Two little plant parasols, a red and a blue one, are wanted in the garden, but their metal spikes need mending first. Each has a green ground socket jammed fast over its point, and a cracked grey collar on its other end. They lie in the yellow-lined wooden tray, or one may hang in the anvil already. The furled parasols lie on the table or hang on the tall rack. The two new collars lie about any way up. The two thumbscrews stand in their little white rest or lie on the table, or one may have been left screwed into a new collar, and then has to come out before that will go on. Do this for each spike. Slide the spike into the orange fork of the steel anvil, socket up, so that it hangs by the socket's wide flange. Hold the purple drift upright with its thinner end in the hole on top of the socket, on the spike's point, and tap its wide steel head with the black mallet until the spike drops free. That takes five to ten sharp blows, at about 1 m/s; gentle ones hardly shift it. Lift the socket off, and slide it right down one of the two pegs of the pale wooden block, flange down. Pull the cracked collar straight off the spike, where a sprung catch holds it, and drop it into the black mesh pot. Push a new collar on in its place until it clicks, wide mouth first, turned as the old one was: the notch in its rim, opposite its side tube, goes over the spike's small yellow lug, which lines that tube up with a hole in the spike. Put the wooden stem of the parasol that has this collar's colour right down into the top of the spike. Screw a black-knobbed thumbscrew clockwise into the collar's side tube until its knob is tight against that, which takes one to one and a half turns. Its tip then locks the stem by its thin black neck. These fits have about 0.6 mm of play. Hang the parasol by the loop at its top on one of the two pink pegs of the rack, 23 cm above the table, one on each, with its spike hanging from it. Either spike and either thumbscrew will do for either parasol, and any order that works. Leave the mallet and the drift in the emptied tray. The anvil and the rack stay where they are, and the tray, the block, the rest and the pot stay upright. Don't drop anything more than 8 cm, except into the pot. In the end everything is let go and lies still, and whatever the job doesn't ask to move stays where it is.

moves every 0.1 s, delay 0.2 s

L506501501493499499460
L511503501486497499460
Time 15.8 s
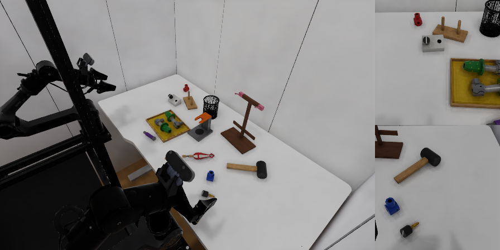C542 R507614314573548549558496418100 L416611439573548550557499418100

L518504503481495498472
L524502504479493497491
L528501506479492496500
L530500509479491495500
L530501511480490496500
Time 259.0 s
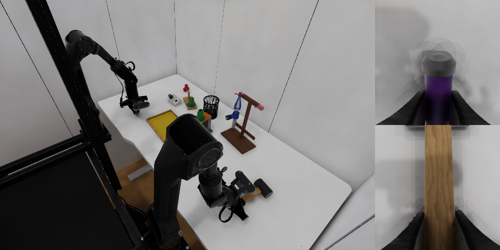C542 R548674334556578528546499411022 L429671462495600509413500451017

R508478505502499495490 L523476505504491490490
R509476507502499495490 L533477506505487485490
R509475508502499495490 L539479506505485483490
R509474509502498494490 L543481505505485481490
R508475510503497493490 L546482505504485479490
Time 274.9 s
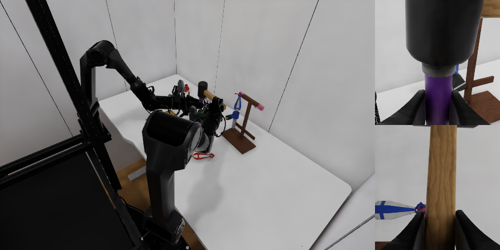C542 R531613405536497593495400499023 L517630426599512512512499401017

R493569488473498501490
R493569488473499501490
R493570488473499501490
R492570488473499501490
R492570488473499501490
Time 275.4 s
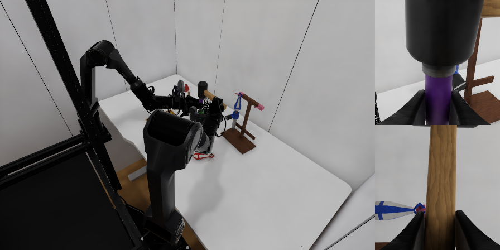C542 R532613405535496593494400498023 L517630426599512512512500401017

R495516498492501503490
R495414499528503507490
R491368489546502510490
R493391488539501508490
R497432487525500505490
R499479493508500502490
R499505500
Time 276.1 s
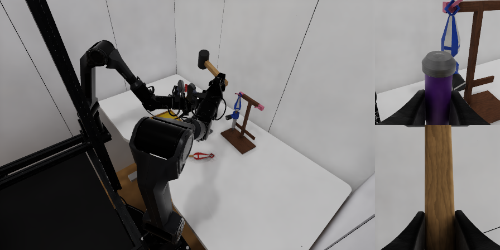C542 R530582403538466586499407464022 L517630426599512512512500401017

R499508501497500502490
R499507501497500502490
R499507501
R499505500
R499502499
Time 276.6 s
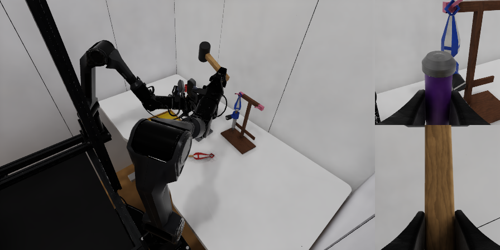C542 R530580403539464585501408460022 L517630426599512512512500401017

hold
hold
R500498499
R500498499
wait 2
R503554509481500497490
R503656508445498494490
R503645507449498494490
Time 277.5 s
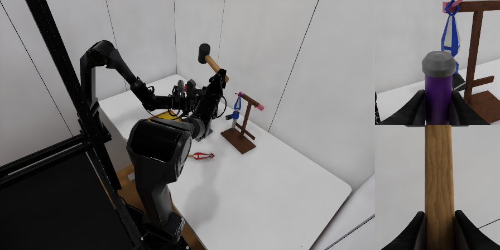C542 R530582403539466586501407463022 L517630426599512512512500401017

R501603502463498497490
R496592490467495498490
R496577490472496498490
R497571490474497498490
R497568491474498499490
